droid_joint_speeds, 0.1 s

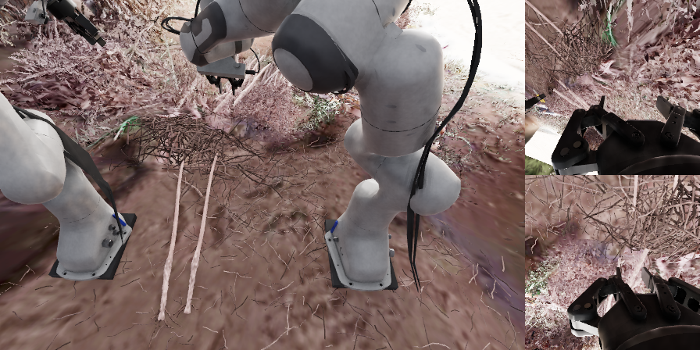R joints -58 -25 100 -122 24 134 34, 433 27 243, 21 3 -98, 9 99 5, 41. L joints 122 13 -108 -117 -14 114 56, 540 474 347, 14 -39 -91, 62 75 -23, 88. Camera -406 -126 773, 65 3 -76, 3 -100 0

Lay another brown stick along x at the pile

[0.59, -0.06, -0.28, -0.28, 0.01, 0.13, 0.09, 0.53, 0.00, 0.00, 0.00, 0.00, 0.00, 0.00, 0.00, 0.00]
